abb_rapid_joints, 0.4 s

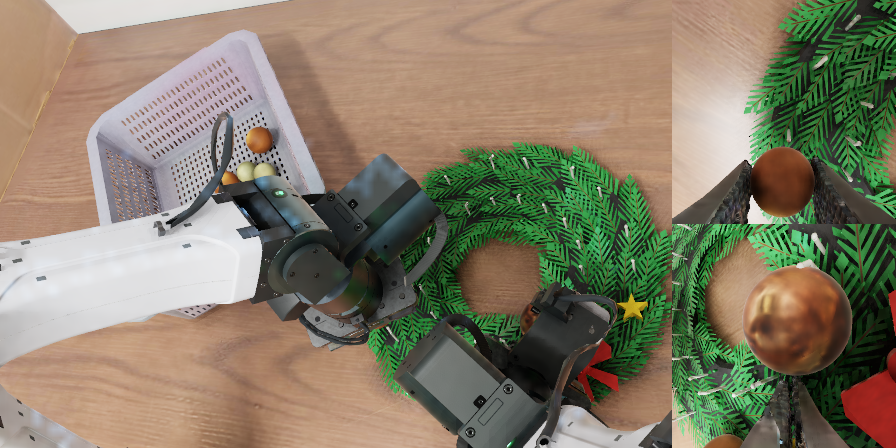R joints 56 84 20 9 21 78, 213 -49 30, 60 23 -76, -32 -80 -50, 0. L joints -41 97 57 -47 -15 -72, 246 89 65, 21 16 -96, 50 -86 -3, 34. Camera -2 -201 699, 43 44 -79, 21 -90 -39
T_ROB_R: MoveAbsJ [56.1,84.2,20.4,9.3,20.8,78.5], vmax, fine, tool0;
T_ROB_R: g_MoveTo 0.0;
T_ROB_L: MoveAbsJ [-41.0,97.1,57.3,-46.9,-14.8,-72.0], vmax, fine, tool0;
T_ROB_L: g_MoveTo 33.8;

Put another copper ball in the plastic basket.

T_ROB_R: MoveAbsJ [56.0,85.1,19.3,8.8,20.0,78.2], vmax, fine, tool0;
T_ROB_L: MoveAbsJ [-41.1,95.3,60.7,-50.8,-14.6,-72.1], vmax, fine, tool0;
T_ROB_L: g_MoveTo 28.0;
